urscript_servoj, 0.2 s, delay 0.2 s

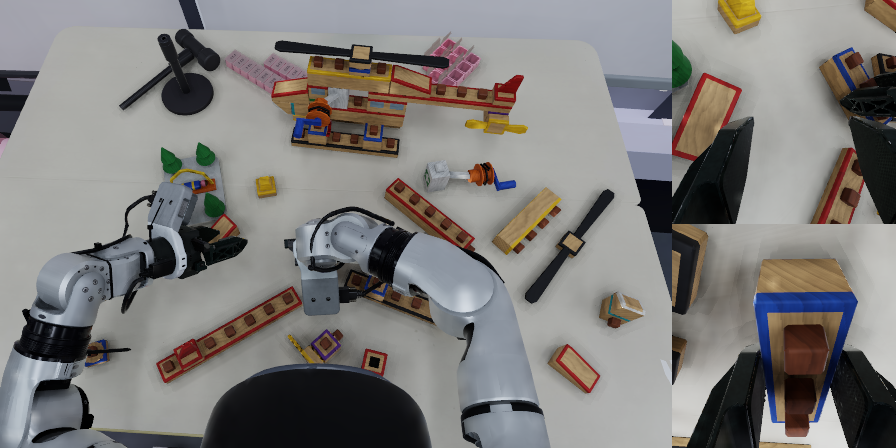R joints -87 -15 86 34 -33 -29 59, 319 26 18, 25 2 -97, -11 99 0, 31. L joints -30 59 -5 -5 -80 66 -7, 317 155 91, 51 -57 -65, -40 -82 40, 54. Camera 63 -5 700, 42 1 -91, 1 -100 0
servoj([-1.5114, -0.2545, 1.4962, 0.5899, -0.5727, -0.5015, 1.0234]) # right
rq_move(157) # right
servoj([-0.5293, 1.0328, -0.0808, -0.0827, -1.3911, 1.1603, -0.1138]) # left
rq_move(86) # left

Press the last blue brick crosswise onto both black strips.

servoj([-1.5283, -0.2962, 1.4741, 0.5345, -0.5387, -0.5012, 1.0712]) # right
rq_move(255) # right
rq_move(84) # left
